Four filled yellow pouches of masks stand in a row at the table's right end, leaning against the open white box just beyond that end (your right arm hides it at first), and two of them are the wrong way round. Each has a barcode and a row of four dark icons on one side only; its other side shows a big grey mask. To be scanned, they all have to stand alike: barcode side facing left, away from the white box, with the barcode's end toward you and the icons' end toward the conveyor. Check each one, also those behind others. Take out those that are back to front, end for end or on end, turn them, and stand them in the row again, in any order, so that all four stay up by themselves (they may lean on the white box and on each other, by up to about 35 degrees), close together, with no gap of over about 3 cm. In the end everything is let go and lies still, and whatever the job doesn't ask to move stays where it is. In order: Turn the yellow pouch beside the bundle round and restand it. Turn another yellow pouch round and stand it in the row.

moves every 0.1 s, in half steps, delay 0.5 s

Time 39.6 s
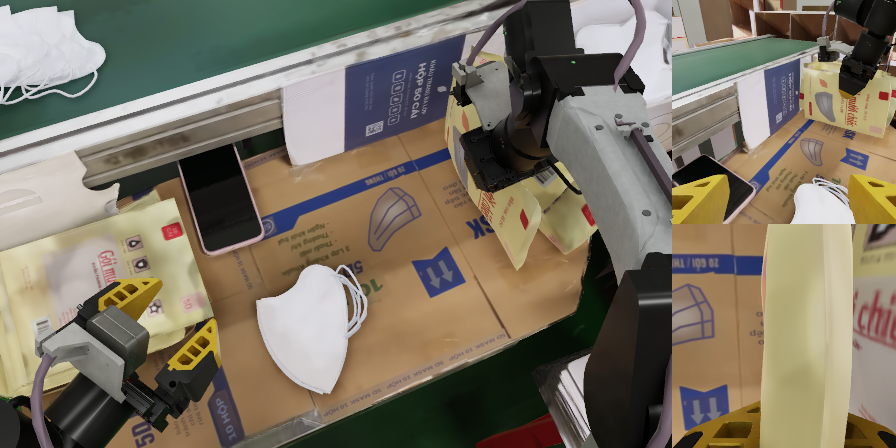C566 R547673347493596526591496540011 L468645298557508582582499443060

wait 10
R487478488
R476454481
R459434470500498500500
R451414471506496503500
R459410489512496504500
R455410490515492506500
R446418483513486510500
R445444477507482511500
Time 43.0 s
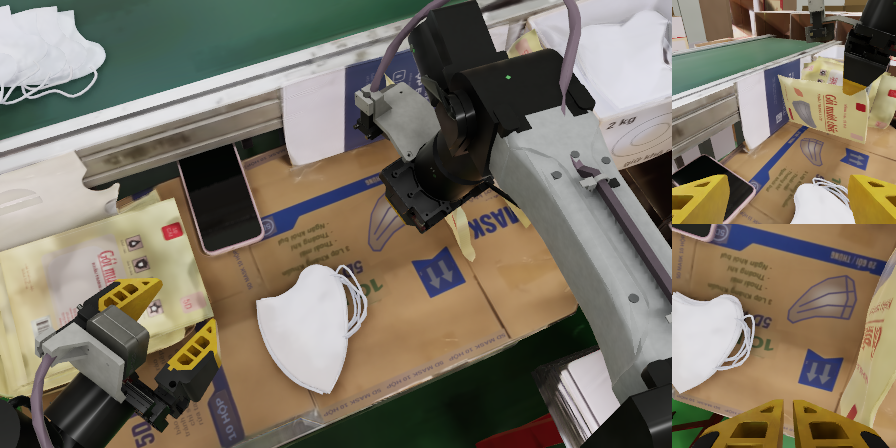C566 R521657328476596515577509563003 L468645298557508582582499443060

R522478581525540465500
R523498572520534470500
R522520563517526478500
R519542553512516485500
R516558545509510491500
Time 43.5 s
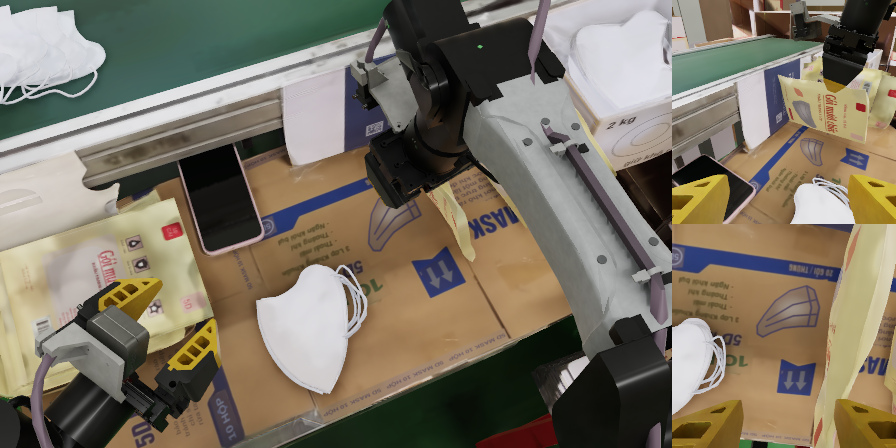C566 R522657339494597523587494549045 L468645298557508582582499443060

R520568529501506492495
R521572521497504492495
R520548515497504492495
R522538515499502494500
R520534519501502494500
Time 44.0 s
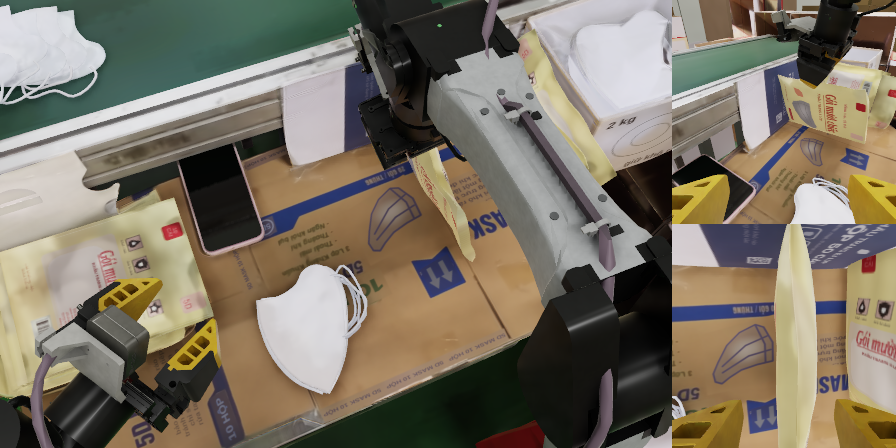C566 R524661351508594533591480535045 L468645298557508582582499443060

R520532515499502494500
R517526510497500494500
R515518508499500494500
R515512510501500494495
R515510508501500494495
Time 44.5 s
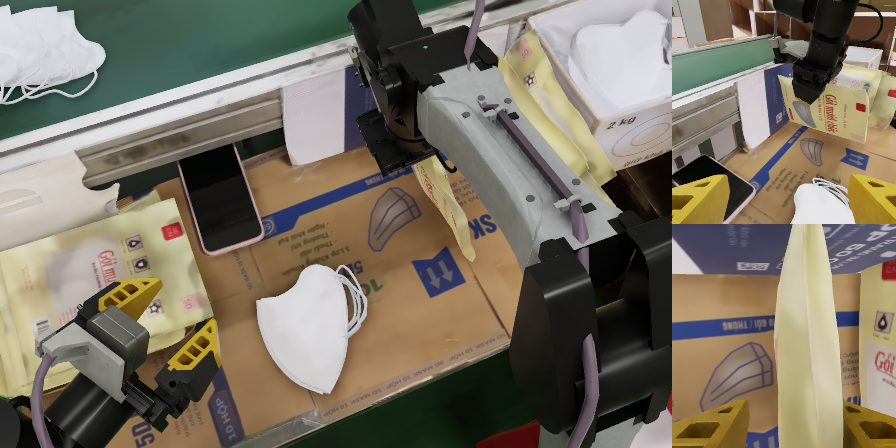C566 R524671354509594533592479534038 L468645298557508582582499443060

R515510506501500494494
R515508506499502494494
R515506506
R513504508
R509500505
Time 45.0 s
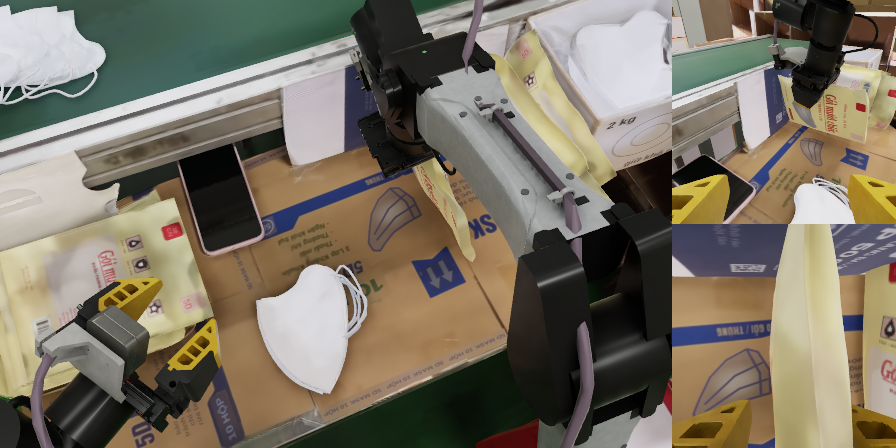C566 R525673354509594532591479535034 L468645298557508582582499443060

R503496504
R499494504
R497494504502500500495
R497494506502500502495
R497494506502500502494
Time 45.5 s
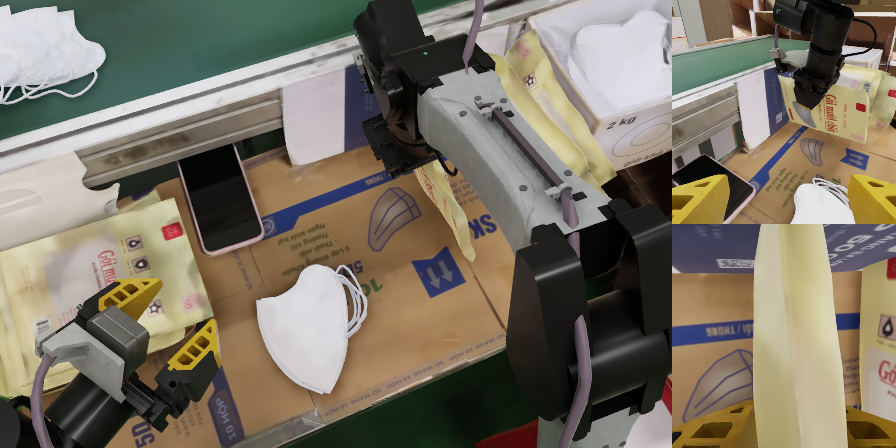C566 R527675355512594531591477534029 L468645298557508582582499443060

R497496504502500502494
R498498500502500502494
R498500500500500502494
R498500500500500502494
R498500500500498502494
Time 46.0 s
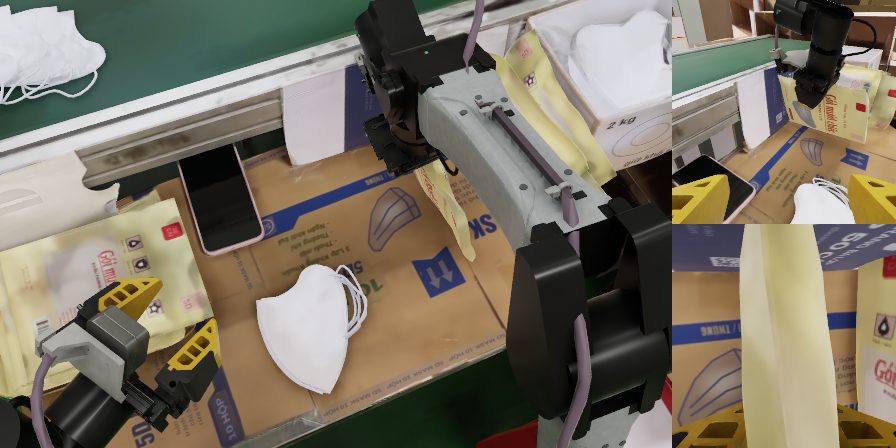C566 R527675355512594531591477534023 L468645298557508582582499443060

R498500500500500500494
R498500500500500502495
R498500500500500502495
hold
hold
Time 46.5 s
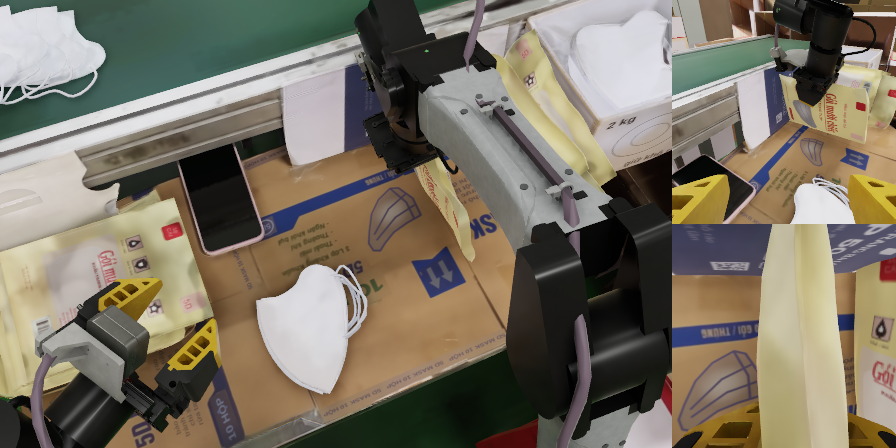C566 R527675355512594531591477534013 L468645298557508582582499443060

hold
hold
R499490496
R499478492
R500470488
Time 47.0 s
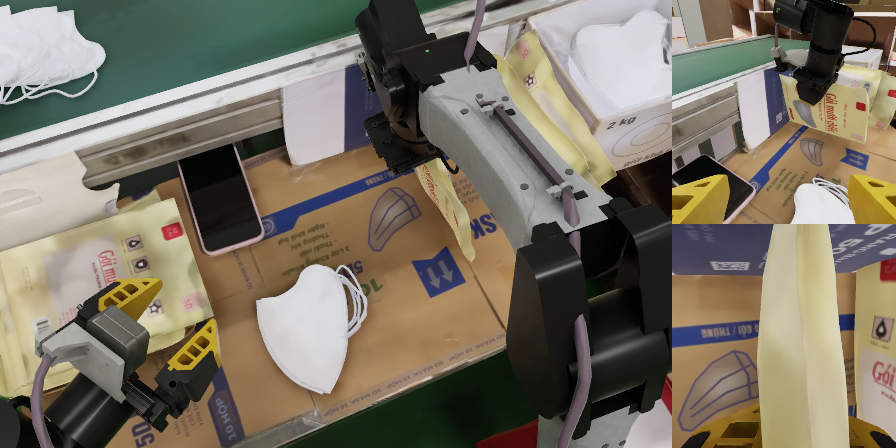C566 R527675355512594531591477534010 L468645298557508582582499443060

R498460488
R497460494506500501500
R494462499508500501500
R494464501510500501500
R496464501510500501500
R498464500510500501500
R496464499510500501500
R498468500508500501500
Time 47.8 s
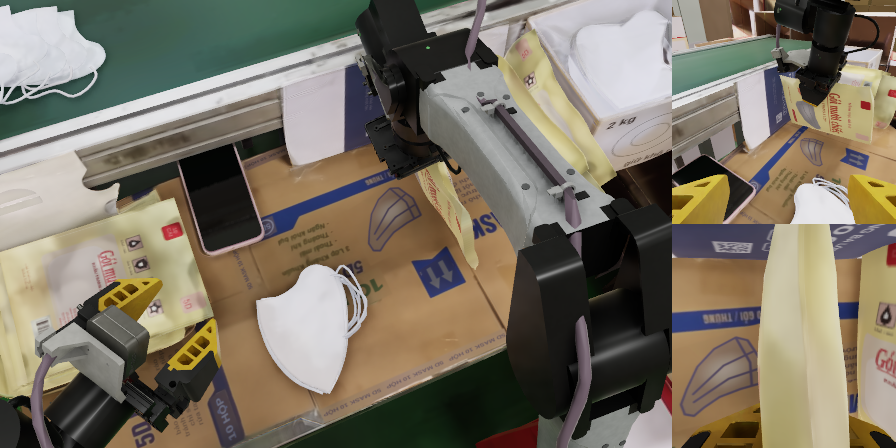C566 R527674353513595528591478535009 L468645298557508582582499443060

R502480500
R500494500
hold
hold
R499484478
R498466457
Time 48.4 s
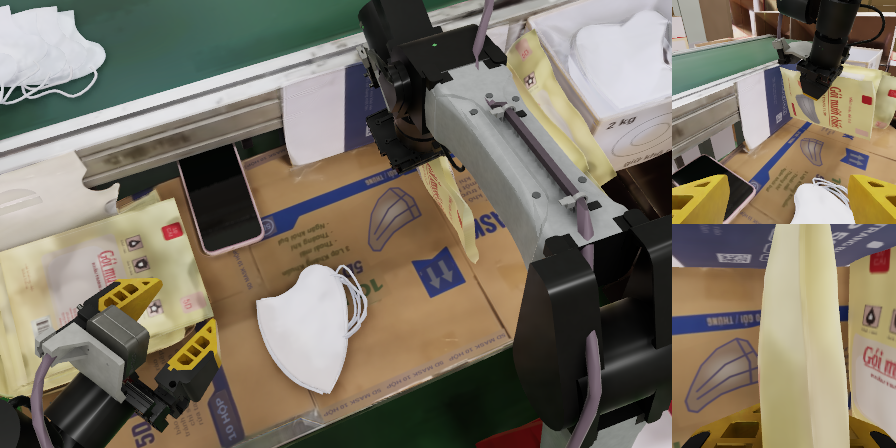C566 R527670353511594531591478534009 L468645298557508582582499443060

R481452441499494506500
R466456433496488512500
R448472435490480517500
R434488437485474520500
R436500449483476520500
R432494453485472522500
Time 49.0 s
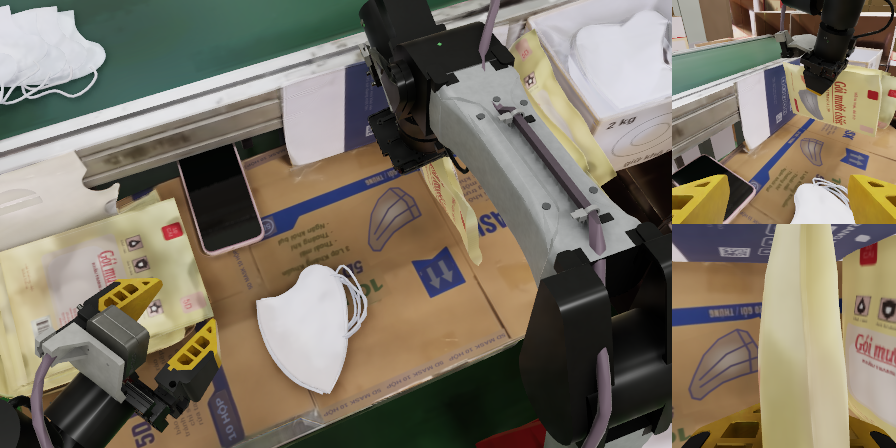C566 R527663349511594533591477534009 L468645298557508582582499443060

R426484452489470525500
R429478458493472525500
R425468458494470528500
R421464455492468529500
R429470458493470525500
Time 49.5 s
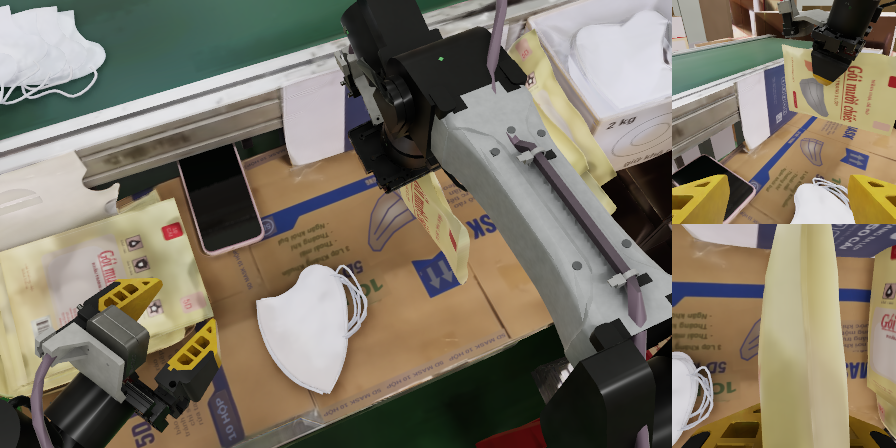C566 R518656339499596530589487544009 L468645298557508582582499443060

R423468456494468528500
R422466451494468529500
R429470456494470528500
R431470457497470526500
R435472459497472524500
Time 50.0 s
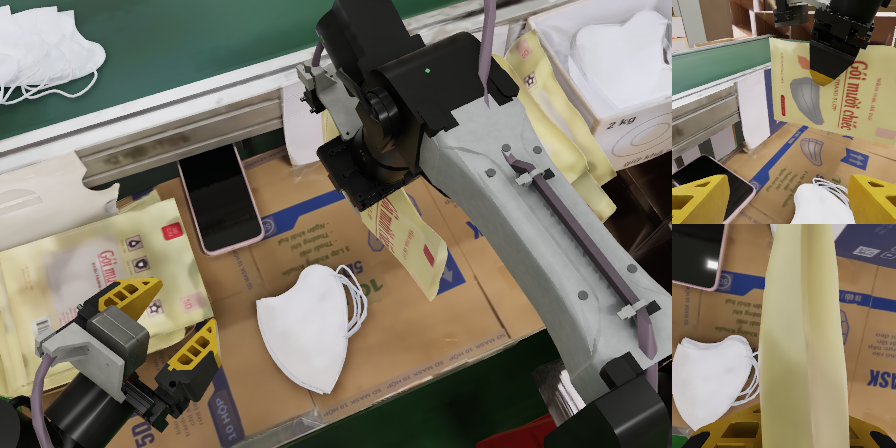C566 R507650332482595525582500557009 L468645298557508582582499443060

R436474461497474524500
R444474466497476522500
R457480476498482518500
R468488484515454506500 L497504508510506503500
R477492489529430498500 L496508514517510506500
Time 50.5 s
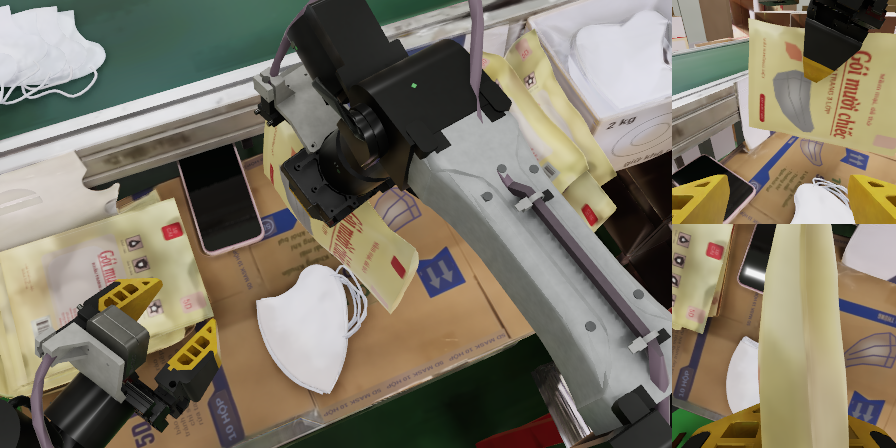C566 R496645325466592521572511568009 L468645298557508582582499443060

R481494491535416495500 L498524512514514504500
R483496492527434497500 L502528500504510501500
R483496494527434495500 L498522500504510501500
R483498494529430496500 L496512501510510503500
R485498494533424494500 L493518505510510501500
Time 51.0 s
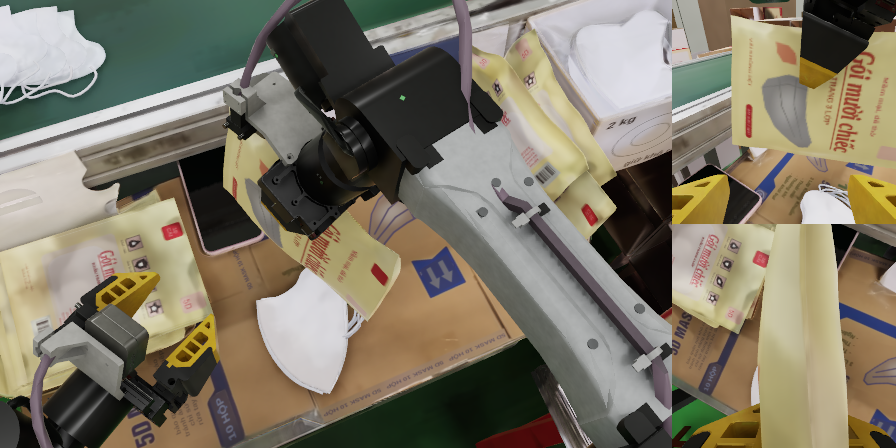C566 R491642321459589518559511580009 L468643300559502581581507441060

R485500492533422492500 L493522505508510501500
R485500492546400488500 L494520501527506528500
R485500492557378483500 L494516497547500557500
R485500492565362480500 L497508494544498552500
R485502492569354479500 L495504493532498536500
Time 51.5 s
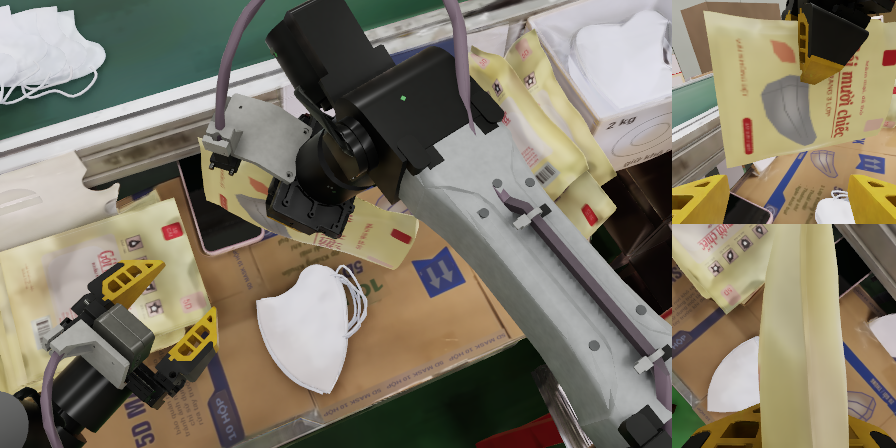C566 R490642321458589517523492597009 L468646302564496577576518437060

R485502492550390484500 L495504495516498520500
R485504490529428492500 L495506495507498509500
R485506490512460498500 L495506495503498506500
R485506490504476501500 L495504495
R485506490499484504500 L494504497
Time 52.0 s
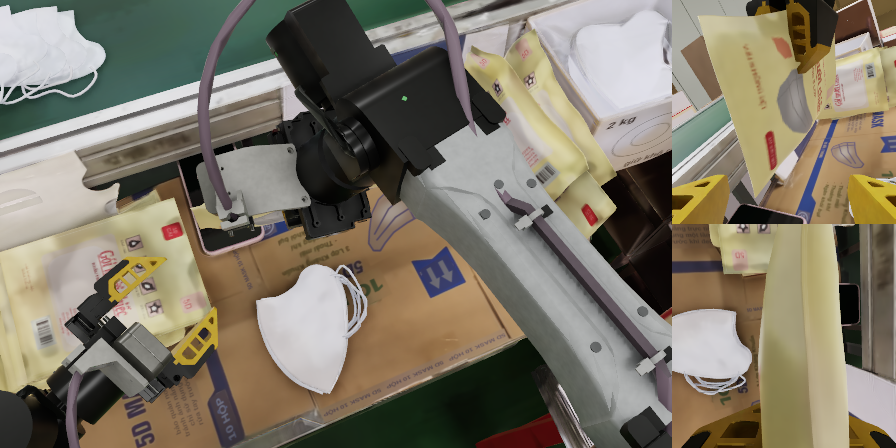C566 R490641321458589518456463582009 L468648303567495574568545442060

R485506490497488504500
R487506490497492504500
R491506495496496503500
R494508497
R498508500
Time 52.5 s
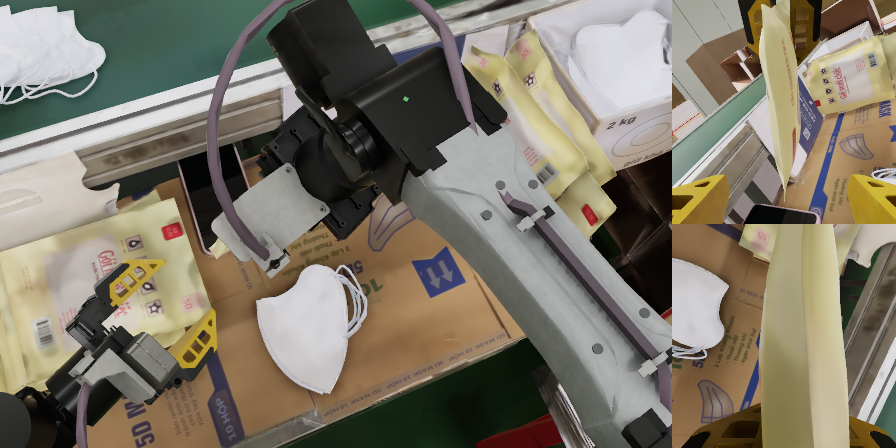C566 R490641321457588518434456560009 L468649302566496575566550444060

R500510500
R502510502
R502510502
R502510500
R502510500
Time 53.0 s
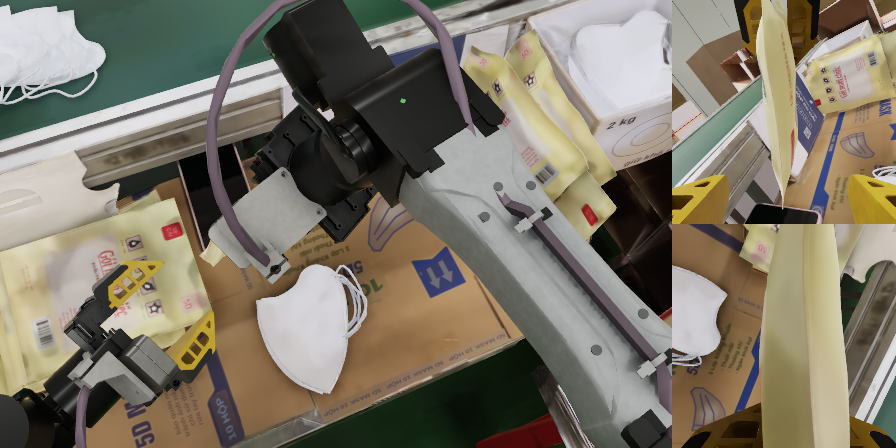C566 R488640320454588516433454558009 L468648302567496575566551444060

R502510500
R502508502
R502506502
R502504502
R502504502
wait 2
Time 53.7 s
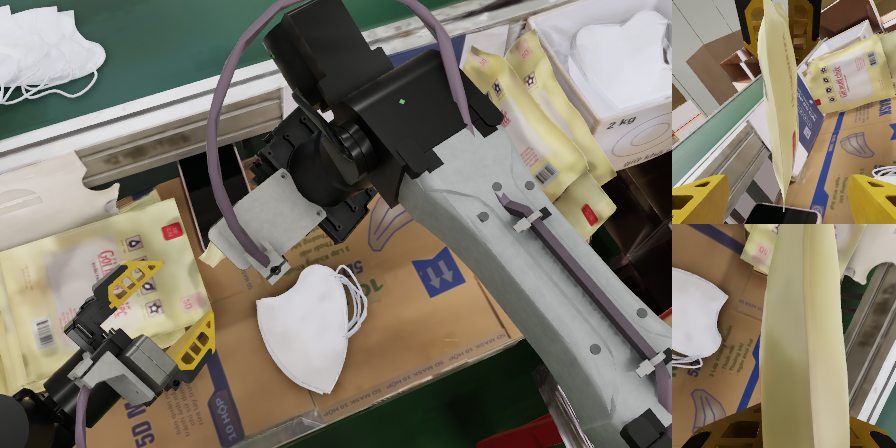C566 R488641320454588515433455558009 L468649302567496575566551444060

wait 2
L517494520498498498495
L532490536497496496495
L531484540501494496490
L524474548508492501490
L518474551508492501490
L518480549506494501493
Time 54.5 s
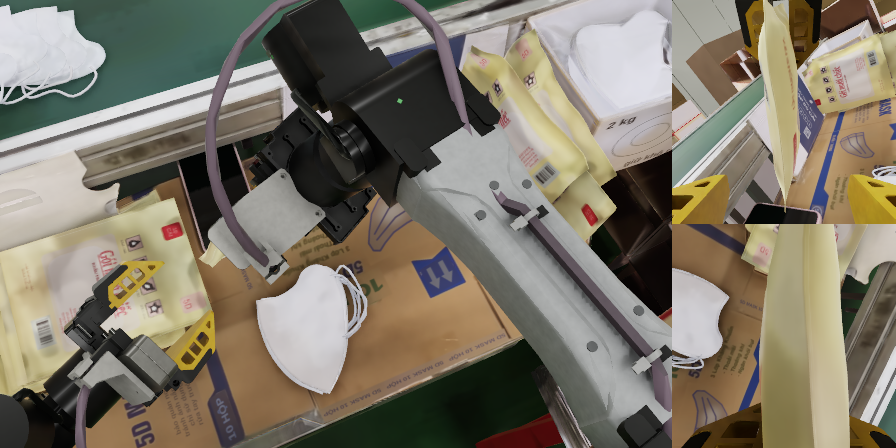C566 R488641320455588515433455559009 L468649302566497575566549443058

L515484542506494501500
L510484534506496503500
L508484531508496503500
L510482530508498503500
L514482530508498503500
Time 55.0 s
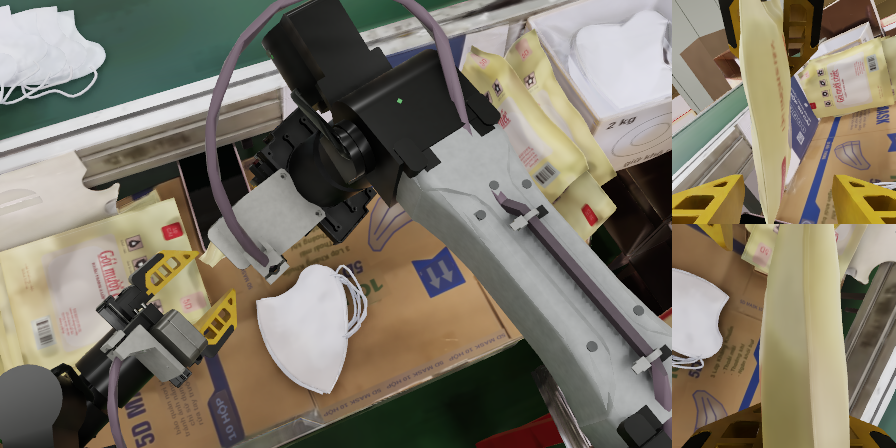C566 R488641320455588515433455559009 L474649308566497575567546442042

L516480530508498503500
L512482528508498503500
L509484523506498501500
L507484521506498501500
L508482519506500501495
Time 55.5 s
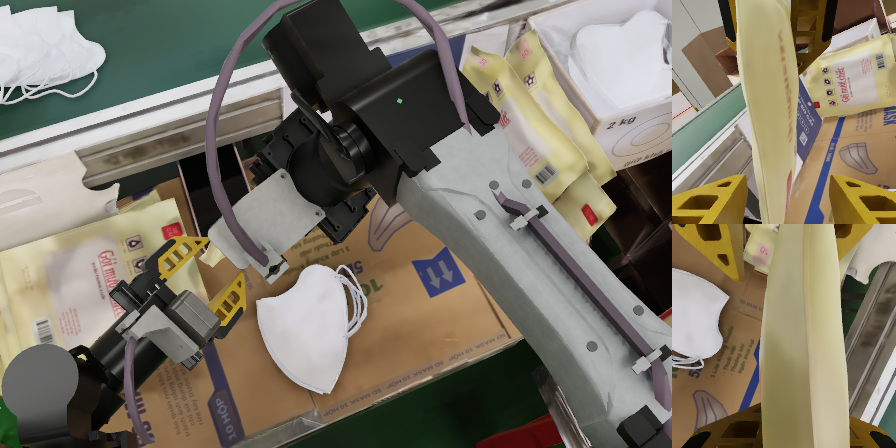C566 R488641320455588515433455559009 L476649311565498576568546443041

L508482519508500501495
L508484517506500503493
L506484517506500503495
L506480515508500501500
L506478515510500501500
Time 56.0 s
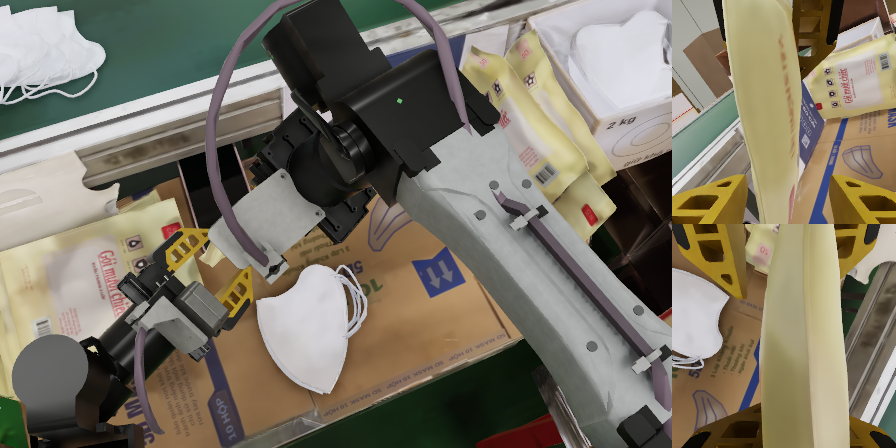C566 R488641320455588515433455559009 L477649313565498576568546443039

L505486511
L503494506
L501496504502500500495
L500498502500500500495
L500500502500500500490
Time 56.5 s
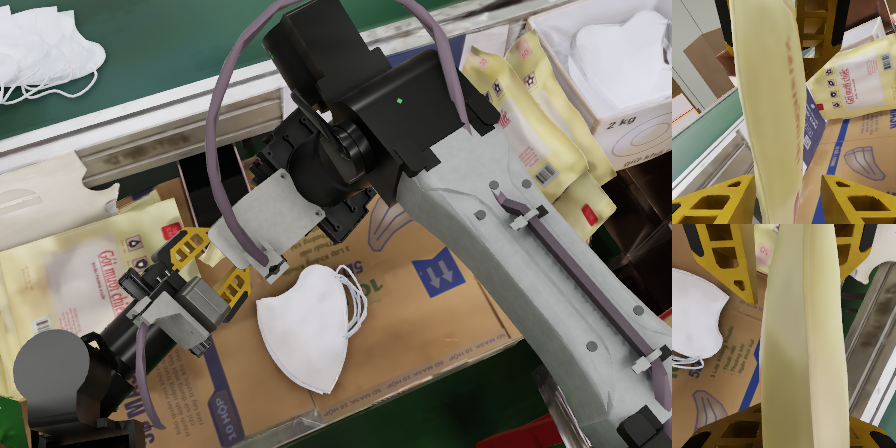C566 R488641320455588515433455559009 L478648314565496576568547444032

L500500500500500500490
L500498500500500500490
L498498500500500500490
L498498500500498500491
L498498500500498500493
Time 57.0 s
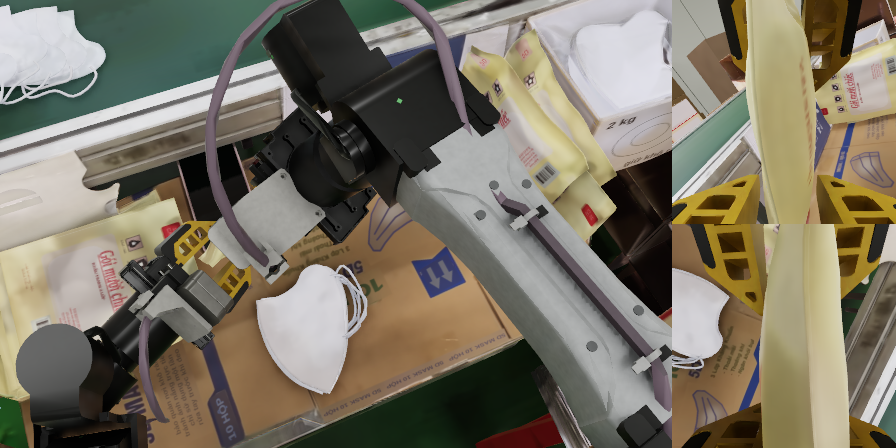C566 R488641320455588515433455559009 L478647315565496576568548444024

L498498502502498500495
L496498501502498500495
L496498501
L498498502500498500505
hold
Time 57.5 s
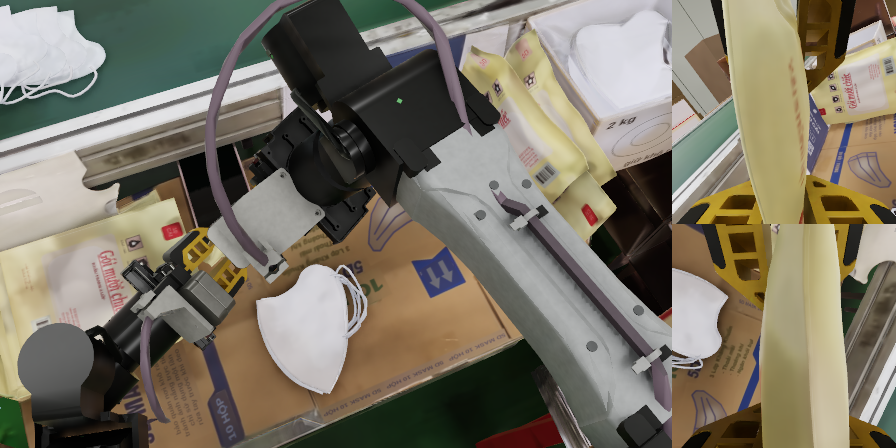C566 R488641320455588515433455559009 L478648315565496576568548444012

hold
hold
hold
hold
hold
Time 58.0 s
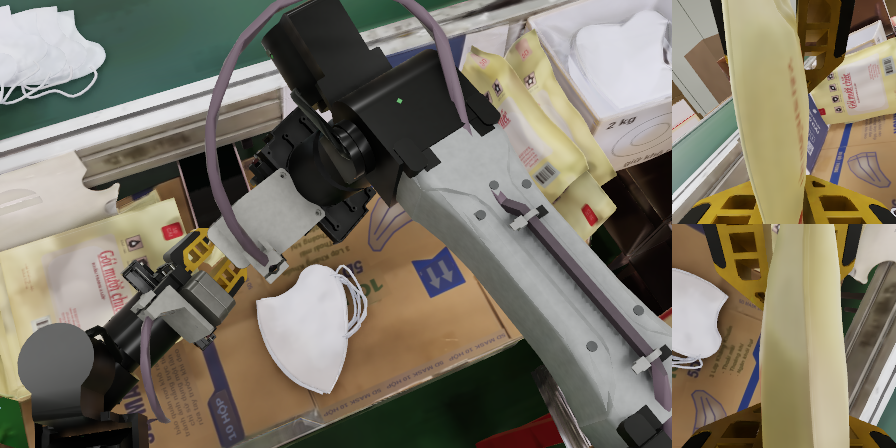C566 R488641320455588515433455559009 L478648315565496576568548444012

hold
R500500500500500500524
R500500500500500500524
R500500500500500500514
L505500495
L505500495
L505500495
R512472498 L507500495
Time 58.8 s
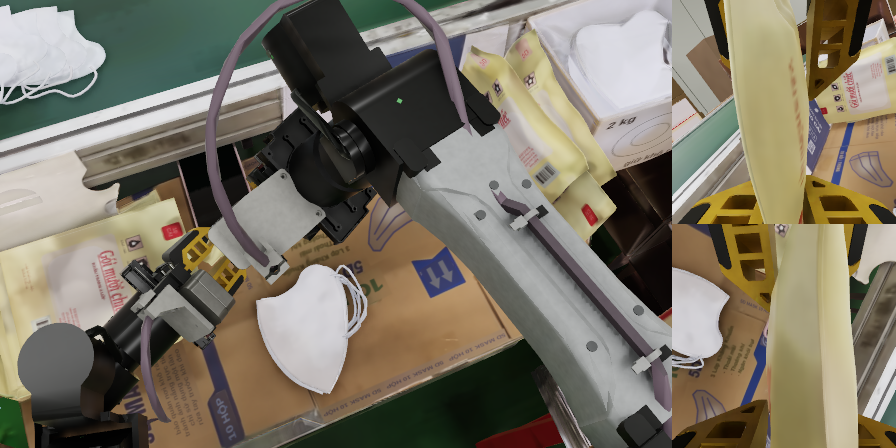C566 R488642320455588515433456559032 L478647315563496577569548446012

R527446491 L504500497
R523440493 L503500496
R526428499507498505500
R531418496507498505500 L498504502
R525426497509498507500 L498504502
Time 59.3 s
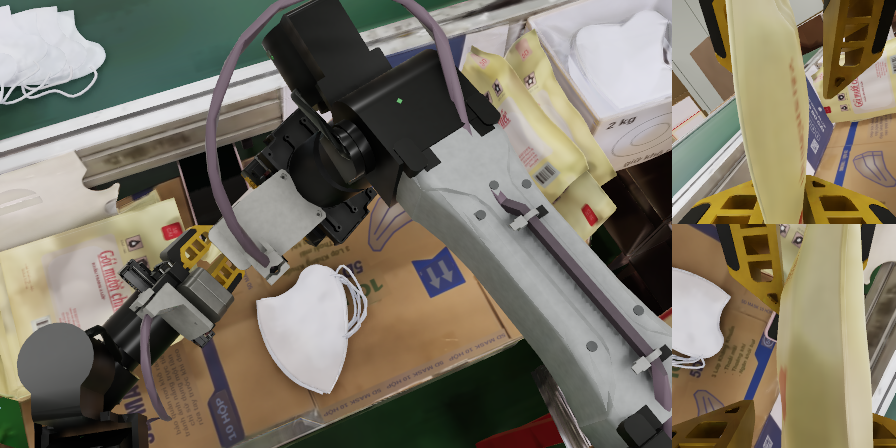C566 R488641319455588514432456559033 L478647315564496577569548445012

R530438504507502507527 L525514511496488497500
R540446503503506504527 L552522519493478493500
R535448507505506505512 L554528517491474493500
R544466516505512505500 L546538522487464490500
R559482524504520503500 L543548526483458490500
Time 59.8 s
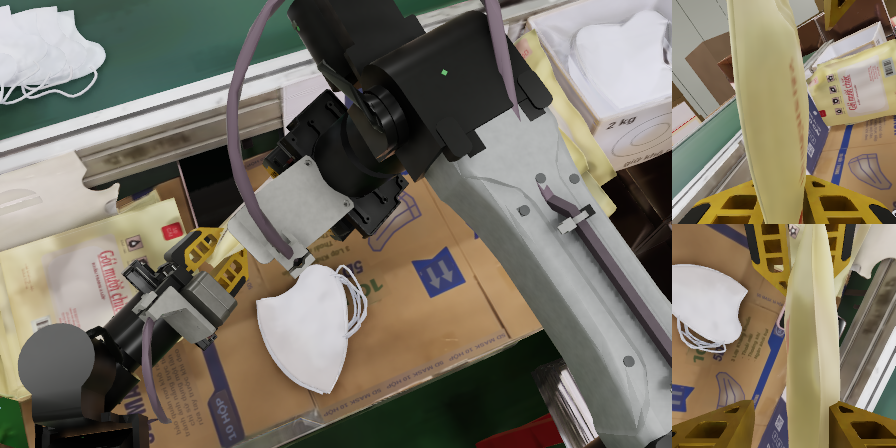C566 R495629317457589514432458560033 L479647315565496576568548445012

R562488522502522500500 L536550521483462490500
R568490517502524500500 L531546522483458488500
R575494516502528498500 L533538525487456488500
R577494516504530499500 L537534525487460488500
R578492518506532499500 L536524531492458487500
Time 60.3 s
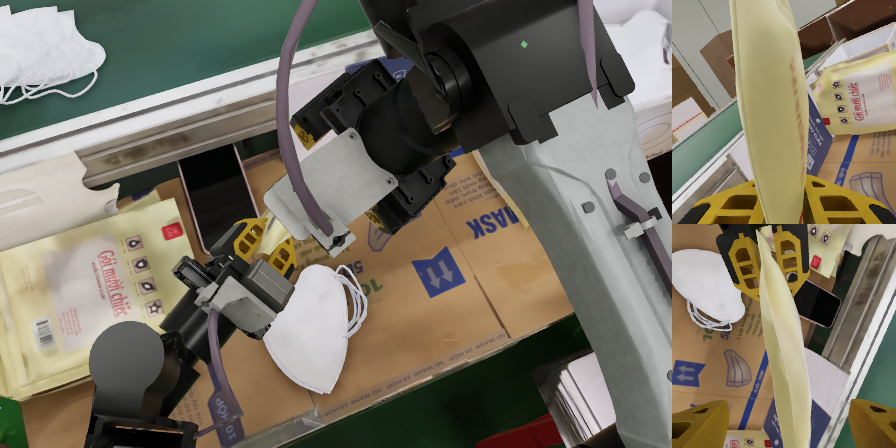C566 R505623319459589519438458566059 L493649318556496583575545452012

R582492521506534501500 L540520531494456483500
R578492520506534501500 L539522527494460485500
R578494520506534499500 L537526525494458485500
R578494520508536499500 L539524523494458485500
R576494518508534501500 L542528520494462485500
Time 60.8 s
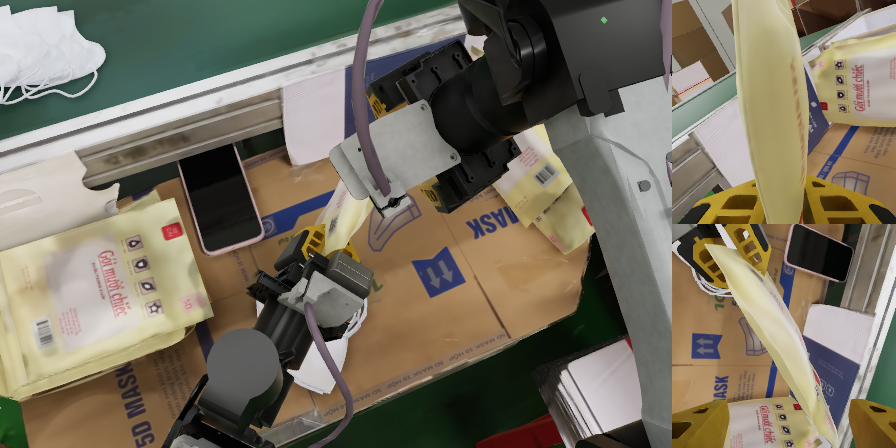C566 R519625325465590524451460577059 L504657321538501592585539465011

R578492518508534501500 L542530520494462485500
R580492519508534501500 L544534520496460485500
R576492518510534501500 L544534516496464485500
R576496518510534501500 L545536514496464487500
R573494516510532503500 L543534514496464487500
